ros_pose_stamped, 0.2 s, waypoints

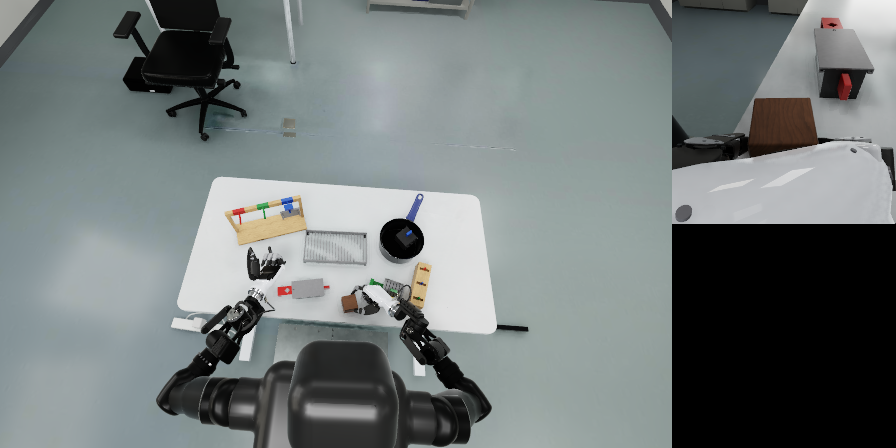R 314 -58 -7, -23 88 -41, 97 25 -1, 52, tips -53 100 197, -54 186 185, -63 128 153, -84 130 144, -104 131 134. L 448 285 121, 85 53 7, 41 -56 -72, 71, tips 39 107 194, 39 198 188, 56 130 159, 76 134 150, 96 137 141. Camera 67 10 1147, 43 2 -90, 7 -100 2
right_pose: {position: {x: 0.3139, y: -0.0577, z: -0.0066}, orientation: {x: -0.516, y: -0.662, z: -0.330, w: 0.432}}
right_gripper: {position: 0.0519}
right_thumb: {thumb_x: -0.0527, thumb_y: 0.1004, thumb_z: 0.1965}
right_index: {index_x: -0.0541, index_y: 0.1857, index_z: 0.1845}
right_middle: {middle_x: -0.0635, middle_y: 0.1282, middle_z: 0.1525}
right_ring: {ring_x: -0.0839, ring_y: 0.1304, ring_z: 0.1441}
right_little: {little_x: -0.1035, little_y: 0.1309, little_z: 0.1338}
left_pose: {position: {x: 0.4476, y: 0.2849, z: 0.1214}, orientation: {x: -0.678, y: 0.083, z: -0.567, w: 0.460}}
left_gripper: {position: 0.0708}
left_thumb: {thumb_x: 0.0386, thumb_y: 0.1067, thumb_z: 0.1942}
left_index: {index_x: 0.0386, index_y: 0.1977, index_z: 0.1880}
left_middle: {middle_x: 0.0556, middle_y: 0.1304, middle_z: 0.1589}
left_ring: {ring_x: 0.0756, ring_y: 0.1344, ring_z: 0.1500}
left_little: {little_x: 0.0955, little_y: 0.1373, little_z: 0.1407}

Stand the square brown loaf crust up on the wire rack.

right_pose: {position: {x: 0.3148, y: -0.0582, z: 0.0126}, orientation: {x: -0.514, y: -0.663, z: -0.332, w: 0.431}}
right_gripper: {position: 0.0033}
right_index: {index_x: -0.0541, index_y: 0.1856, index_z: 0.1846}
left_pose: {position: {x: 0.4476, y: 0.2850, z: 0.1212}, orientation: {x: -0.678, y: 0.084, z: -0.567, w: 0.460}}
left_gripper: {position: 0.0748}
left_thumb: {thumb_x: 0.0386, thumb_y: 0.1073, thumb_z: 0.1942}
left_index: {index_x: 0.0387, index_y: 0.1976, index_z: 0.1881}
